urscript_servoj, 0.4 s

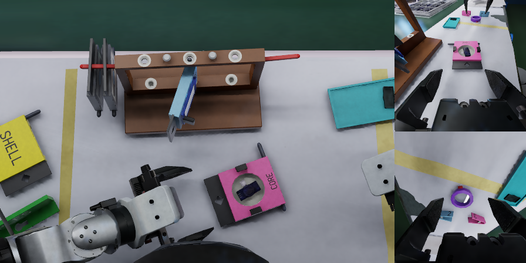R joints -79 -96 97 -11 5 3 57, 215 -290 44, 2 -7 -100, 95 31 -1, 81. L joints -29 71 -69 -37 -39 6 1, 170 12 32, 32 -81 -49, -93 -35 -2, 82. Camera 87 5 847, 22 1 -98, 0 -100 -1
servoj([-1.3769, -1.6715, 1.6918, -0.1952, 0.0848, 0.0495, 0.9936]) # right
rq_move(2) # right
servoj([-0.4976, 1.2455, -1.2064, -0.6380, -0.6885, 0.0972, 0.0162]) # left
rq_move(1) # left

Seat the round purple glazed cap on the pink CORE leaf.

servoj([-1.3645, -1.6878, 1.6992, -0.1302, 0.0824, -0.0249, 0.9824]) # right
rq_move(0) # right
servoj([-0.4506, 1.2190, -1.2323, -0.5962, -0.6428, 0.0367, 0.0088]) # left
rq_move(0) # left
